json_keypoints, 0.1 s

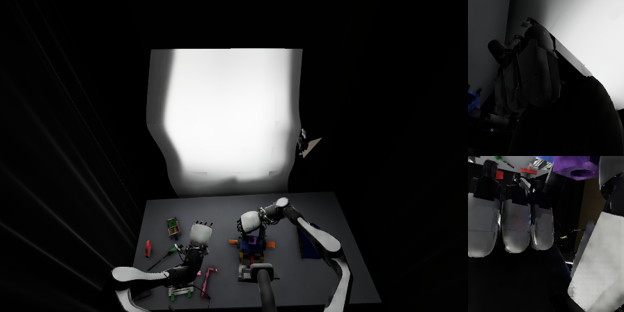R 417 -34 130, -63 8 -77, -11 -99 -1, 34, tips 30 105 75, 33 45 81, 25 75 10, 40 75 -2, 55 74 -17. L 435 189 130, 22 -54 -81, 92 -16 36, 64, tips 31 -120 72, 33 -29 76, 16 -73 11, 31 -72 -4, 44 -72 -18. Camera -56 55 1193, 70 -2 -71, -4 -100 -2
{"right": {"points": [493.3, -43.5, 222.5, 420.4, -7.9, 130.2, 414.5, -61.1, 129.8], "thumb": [30.2, 105.2, 75.5], "index": [32.8, 44.8, 80.9], "middle": [24.8, 74.8, 9.9], "ring": [40.1, 74.7, -1.6], "little": [55.1, 74.2, -17.5]}, "left": {"points": [408.0, 253.7, 227.6, 473.6, 182.2, 145.3, 395.9, 195.6, 115.1], "thumb": [31.3, -120.1, 72.3], "index": [33.4, -29.4, 76.1], "middle": [16.2, -72.7, 10.9], "ring": [30.5, -72.4, -3.5], "little": [43.9, -71.9, -17.8]}}

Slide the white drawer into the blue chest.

{"right": {"points": [493.3, -43.5, 222.5, 418.5, -24.4, 130.1, 416.3, -44.3, 130.0], "thumb": [30.3, 105.2, 75.4], "index": [32.8, 44.9, 80.9]}, "left": {"points": [412.2, 276.4, 219.0, 490.8, 210.6, 141.8, 405.6, 208.5, 110.3], "thumb": [31.4, -119.5, 72.3], "index": [33.5, -30.0, 76.0]}}
